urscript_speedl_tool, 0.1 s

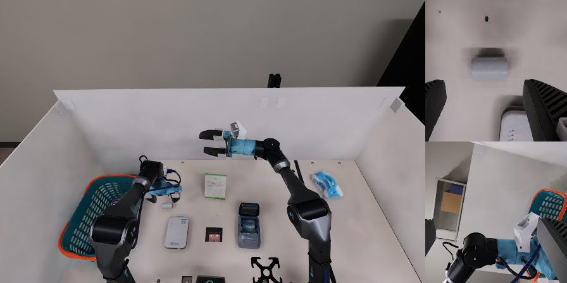R -46 603 586, -98 5 20, 10 97 24, 94. L -230 851 492, -2 100 10, 100 2 1, 71. Camera 1074, -2 71 70, 100 3 0

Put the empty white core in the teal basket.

speedl(in_tool([0.000, 0.000, 0.000, 0.00, 0.00, 0.00]), a=5) # right
rq_move(0) # right
speedl(in_tool([0.008, 0.006, 0.092, -0.02, 0.04, -0.06]), a=5) # left
rq_move(65) # left
